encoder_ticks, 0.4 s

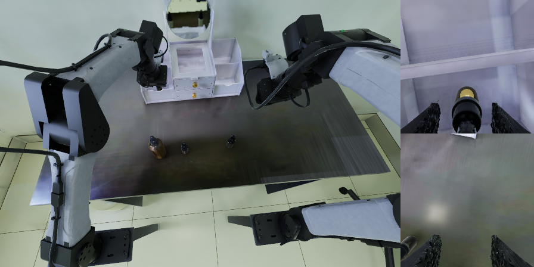R joints 4 92 78 -56 -1 -7, 361 -247 162, 34 5 -94, 19 -98 2, 44. L joints -19 142 128 -56 -5 -13, 535 105 60, 34 -4 -94, -11 -99 0, 44. Camera 55 1 568, 44 -8 -90, -9 -99 4
2097,3093,2935,1409,2035,1969,44,1827,3668,3509,1407,1997,1899,44

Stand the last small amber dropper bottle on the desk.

2093,3095,2959,1390,2018,1957,44,1824,3673,3507,1415,1992,1899,44
